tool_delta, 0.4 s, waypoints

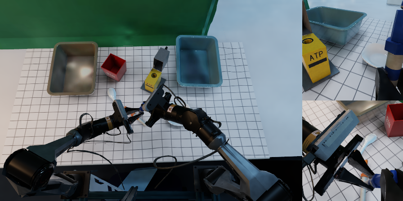R -15 648 207, -69 61 40, 54 6 84, 7. L -40 738 203, 88 26 40, 42 0 -91, 16. Camera 878, 1 94 33, 100 -1 0

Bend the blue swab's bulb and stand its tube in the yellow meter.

R499492503470501473493 L500500500500500500484
